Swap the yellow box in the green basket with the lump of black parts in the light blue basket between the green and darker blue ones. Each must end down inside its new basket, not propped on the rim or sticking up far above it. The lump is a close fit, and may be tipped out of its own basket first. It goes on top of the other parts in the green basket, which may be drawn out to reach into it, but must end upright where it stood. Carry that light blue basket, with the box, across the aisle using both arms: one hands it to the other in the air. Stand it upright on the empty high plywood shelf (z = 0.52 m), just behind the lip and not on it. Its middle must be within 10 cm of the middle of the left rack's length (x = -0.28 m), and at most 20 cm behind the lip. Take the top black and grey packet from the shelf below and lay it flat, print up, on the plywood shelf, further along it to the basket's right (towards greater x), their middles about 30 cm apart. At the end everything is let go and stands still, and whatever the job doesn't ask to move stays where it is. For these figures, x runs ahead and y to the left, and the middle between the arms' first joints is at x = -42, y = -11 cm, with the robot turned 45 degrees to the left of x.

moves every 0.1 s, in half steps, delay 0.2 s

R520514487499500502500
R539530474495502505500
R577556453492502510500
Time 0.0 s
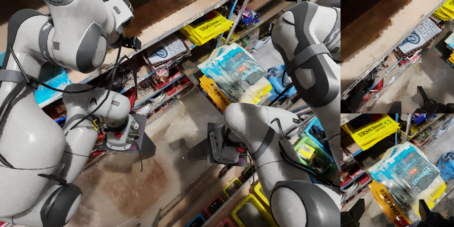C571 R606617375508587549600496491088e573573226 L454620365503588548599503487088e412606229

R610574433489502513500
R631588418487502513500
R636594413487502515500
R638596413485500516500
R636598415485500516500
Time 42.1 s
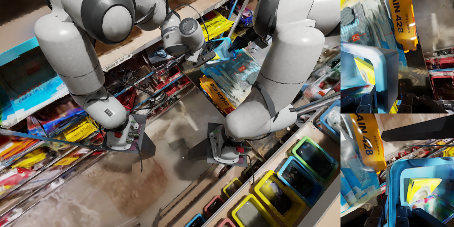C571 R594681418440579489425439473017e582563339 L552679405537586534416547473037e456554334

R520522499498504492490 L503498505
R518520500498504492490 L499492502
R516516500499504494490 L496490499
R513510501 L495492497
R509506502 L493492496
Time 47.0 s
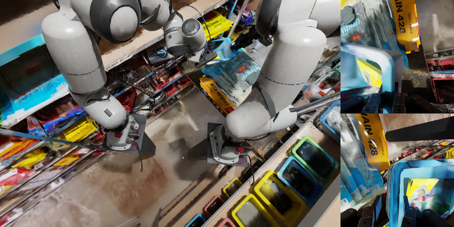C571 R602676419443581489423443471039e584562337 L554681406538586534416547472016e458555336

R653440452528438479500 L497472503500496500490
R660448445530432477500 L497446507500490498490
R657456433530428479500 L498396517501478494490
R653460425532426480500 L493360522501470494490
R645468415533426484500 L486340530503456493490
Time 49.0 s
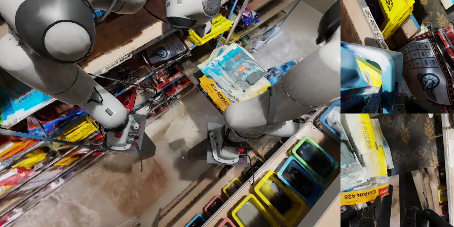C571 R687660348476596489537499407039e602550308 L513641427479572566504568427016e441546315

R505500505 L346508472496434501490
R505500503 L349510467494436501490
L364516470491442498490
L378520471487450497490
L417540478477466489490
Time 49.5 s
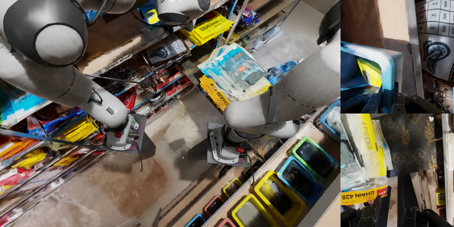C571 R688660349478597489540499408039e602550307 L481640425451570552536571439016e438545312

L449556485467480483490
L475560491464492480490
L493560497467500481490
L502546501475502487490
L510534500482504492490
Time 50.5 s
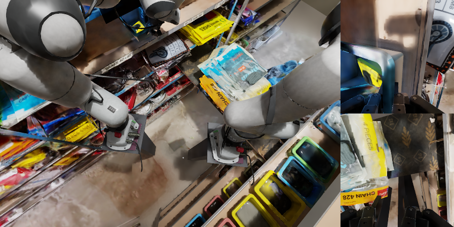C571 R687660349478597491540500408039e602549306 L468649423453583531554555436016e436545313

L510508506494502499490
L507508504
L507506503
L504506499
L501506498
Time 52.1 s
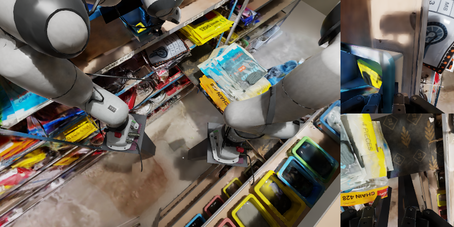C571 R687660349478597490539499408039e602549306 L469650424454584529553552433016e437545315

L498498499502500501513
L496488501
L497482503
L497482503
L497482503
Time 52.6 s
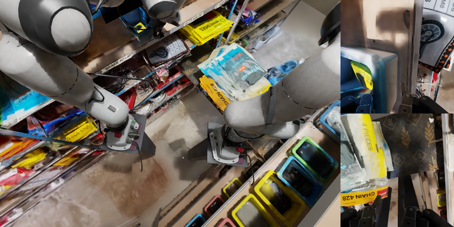C571 R688660349478597490539499408039e602549306 L470653423454584527553551432038e438546316

L497486503
L496492501
L494498501
L494502499
L506482490
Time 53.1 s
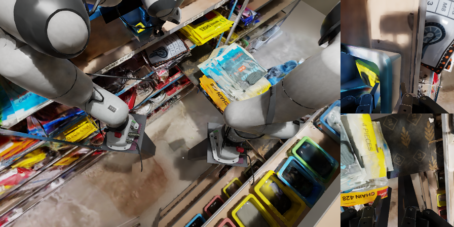C571 R688660349478597490539499408039e602549306 L470651423454584529553552433038e437545315

L519460483
L538444471
L554434459503500503500
L584454429510500506500
L607478403517500510500
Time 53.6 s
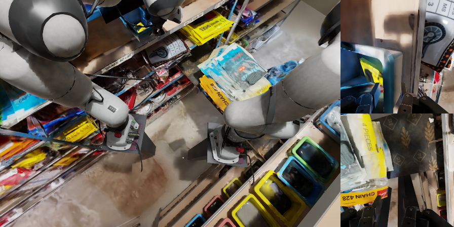C571 R688660349478597490539499408039e602549306 L472646422453583531552554434038e437545313

L621512392524504513500
L621536394529508518500
L611574419537516520500
L605606441542522523500
L595634466542526521500
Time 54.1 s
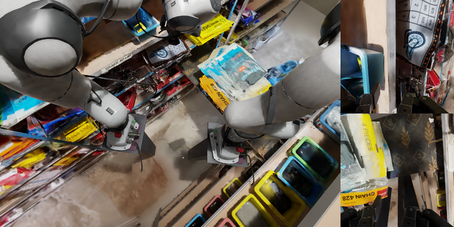C571 R688660349478597490539499408039e602549306 L494644403449572547544569442038e441546310

L588650480539528520500
L565658507530528516500
L548660528525530511500
L527638539516524507500
L513614540509520502500
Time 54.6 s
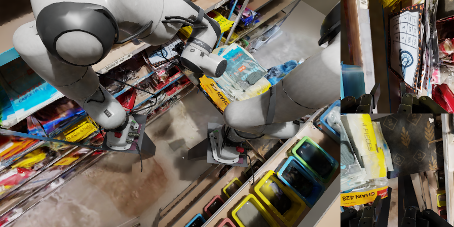C571 R688660349478597490539499408039e602549306 L507664399454552572527585455038e454549319

L509574529502510500500
L508542517
L510520508
L513510505
L513510503
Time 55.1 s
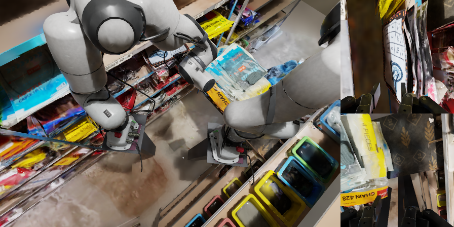C571 R688660349478597490539499408039e602549306 L508680404460545580521589460038e463556330

L511512504
L509510502
L505510503
L502508501
L502506500
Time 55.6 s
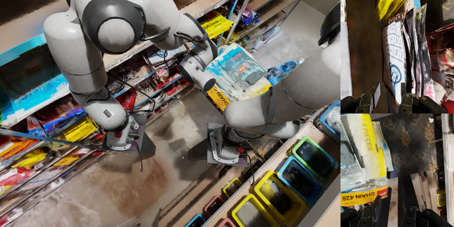C571 R688660349478597490539499408039e602549306 L509681404461547580522588459038e464556330

L502504500
hold
hold
hold
hold
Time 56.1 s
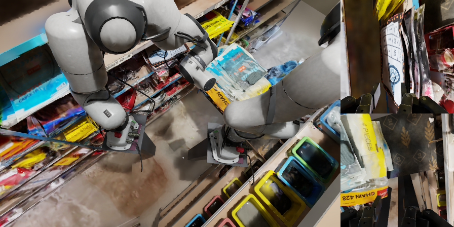C571 R688660349478597490539499408039e602549306 L510682405461547579522588458038e464556331

hold
hold
L495508505510500506500
L493516512517500510500
L485536522535500517500
L482556531548500522500
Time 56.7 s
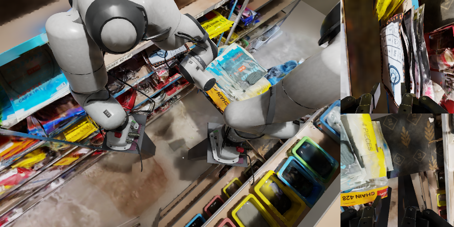C571 R688660349478597490539499408039e602549306 L509682405461546580520589459038e466557331

L483570535557500524500
L485580534559500525500
L493572530552498521500
L498558525542498515500
L502534518528498508500
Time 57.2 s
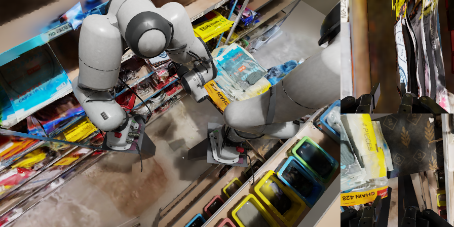C571 R688660349478597490539499408039e602549306 L505689410458516589505599485038e480571338

L507510513517498502500
L508494508510498498500
L507484504507500496500
L504484501505500497500
L500486500
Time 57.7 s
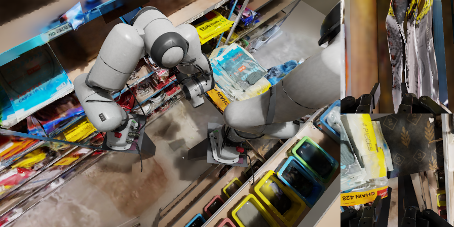C571 R688660349478597490539499408039e602549306 L505697413457502590499600497038e491585342

L500490498
L499494496
L499496496
L499496496
L499498496
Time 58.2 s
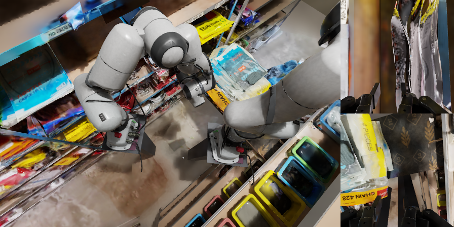C571 R688660349478597490539499408039e602549306 L505695413456500590499600500038e491585342

hold
hold
hold
hold
hold
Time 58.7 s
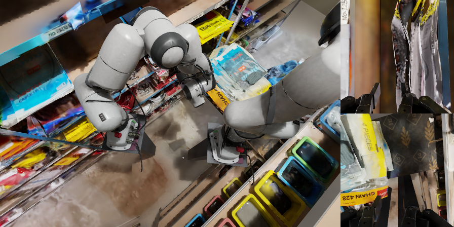C571 R688660349478597490539499408039e602549306 L505695413457500590500600500038e491585342

hold
hold
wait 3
L493502516498500499500
L488502527495500497500
L480502539491500496500
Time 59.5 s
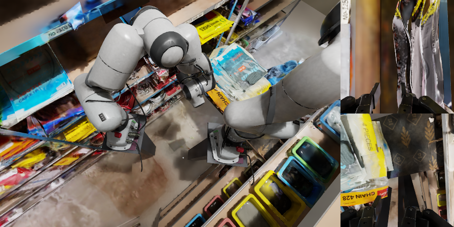C571 R688660349478597490539499408039e602549306 L505694413457500590500600500038e491584342

L477506544488498494500
L481506535489498496500
L488504521491500498500
L498518509494500499500
L502532501494502501500
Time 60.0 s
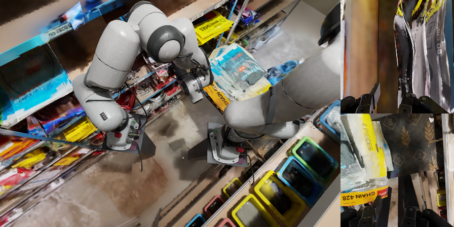C571 R688660349478597490539499408039e602549306 L502694418456503590503600498038e488583345

L504530499
L504528501
L505524503
L505522503
L499520515
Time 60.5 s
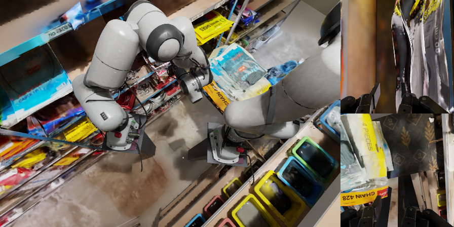C571 R688660349478597490539499408039e602549306 L501695418457504590503600496038e487582345

L494520526
L490518535
L485516540
L489514531
L495514522
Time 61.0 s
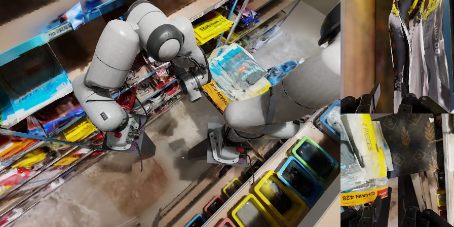C571 R688660349478597490539499408039e602549306 L500696421457505590502600496038e487583346

L501514512
L504514507
L504514507498498500462
L504514507498498500462
L504512507498498500465
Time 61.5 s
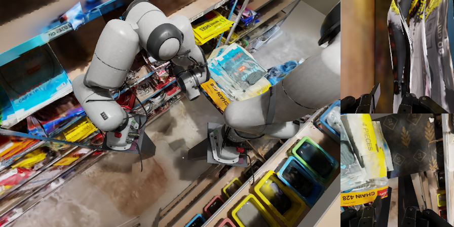C571 R688660349478597490539499408039e602549306 L499696423457505590502600496036e486583347

L501508506499498502475
L501504504500500502484
L500500502500500502493
hold
L502496500
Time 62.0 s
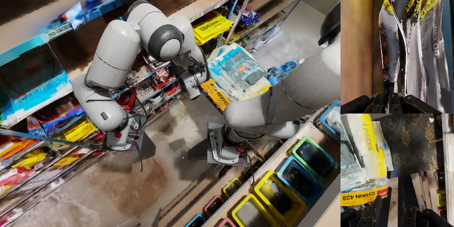C571 R688660349478597490539499408039e602549306 L499698424457505590503600495003e487584347

L501496498
L501496498
L501496498
L501496498
L501496498
L501496498
L500496498
L500496498
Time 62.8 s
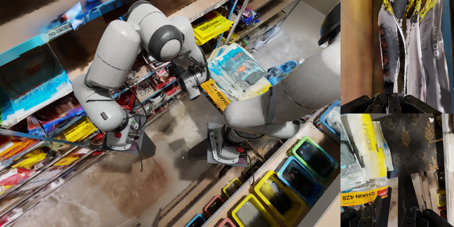C571 R688660349478597490539499408039e602549306 L499698424457505590502600495002e487584347

L498496500
L498496500
L498496500
L498496500
L498496500
L498496500
L498496499
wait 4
L510474489504496501497
L520452481509492504497
L552432459507486503497
L583422440502480501497
L618416423498476499497
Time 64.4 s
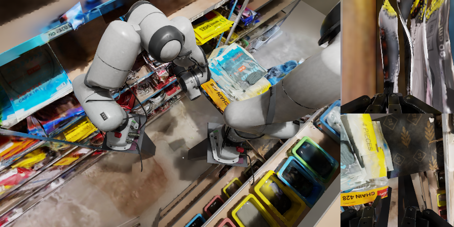C571 R688660349478597490539499408039e602549306 L500695424456502590501600498002e488584345

L638414415493474496497
L649426418490476494497
L653438424490478494497
L657456433488482494497
L661470440488482494497
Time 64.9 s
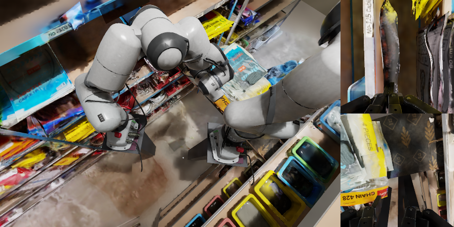C571 R688660349478597490539499408039e602549306 L523678410447503585502600498002e492582337

L663484444487484495497
L666490447487484495497
L651474461488484494497
L634454477491484496497
L604420505493484497497
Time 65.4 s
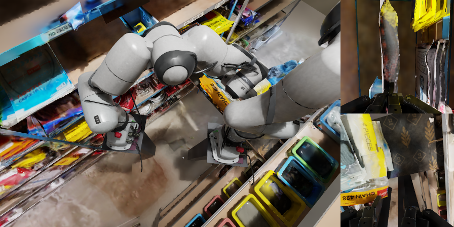C571 R688660349478597490539499408039e602549306 L553666398444509582506600493002e499588329

L581390529496486499497
L547386561500488500497
L523394583502492501497
L483434611505494503497
L451468633508496506497
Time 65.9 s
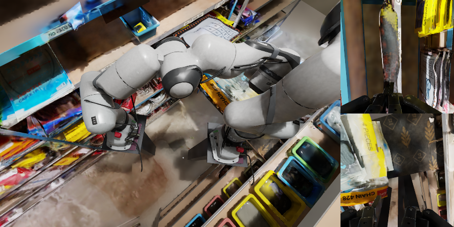C571 R688660349478597490539499408039e602549306 L570646399440512579507599490002e504596324

L425498655508498506497
L408514671508502508497
L399518673506504507497
L393518667505506505497
L391516659504506501497
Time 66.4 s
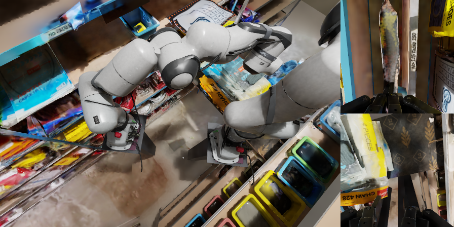C571 R688660349478597490539499408039e602549306 L560640422436506577504600495002e501594332

L389516651502508500497
L388518647501508498497
L386520647499508496497
L400522628499508496497
L415524612499508494497
